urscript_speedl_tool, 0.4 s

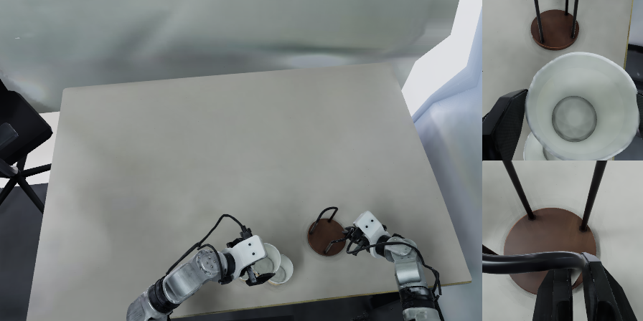R 256 970 301, -56 64 53, 68 -1 73, 6. L 38 870 209, 73 64 25, 34 -2 -94, 71. Camera 1042, -2 88 47, 100 2 0

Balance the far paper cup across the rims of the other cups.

speedl(in_tool([0.000, 0.000, 0.000, 0.00, 0.00, 0.00]), a=5) # right
rq_move(255) # right
speedl(in_tool([-0.003, -0.001, -0.001, 0.01, 0.00, 0.00]), a=5) # left
rq_move(40) # left
